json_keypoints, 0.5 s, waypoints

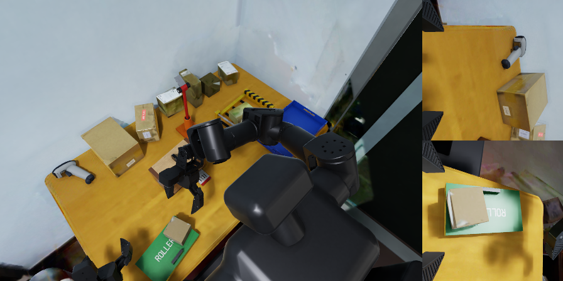R 303 77 147, -24 45 -86, 96 21 -17, 108. L 376 348 142, 79 -21 -58, -26 -97 -1, 108. Camera 21 188 1002, 41 -38 -83, -68 -73 0
{"right": {"points": [331.9, 23.7, 250.6, 241.0, 64.0, 157.9, 364.2, 90.5, 136.7]}, "left": {"points": [281.5, 372.5, 211.7, 359.6, 286.0, 141.7, 392.5, 409.5, 142.4]}}

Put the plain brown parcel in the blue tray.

{"right": {"points": [282.4, 91.7, 235.6, 207.2, 107.7, 123.4, 327.0, 152.2, 122.3]}}
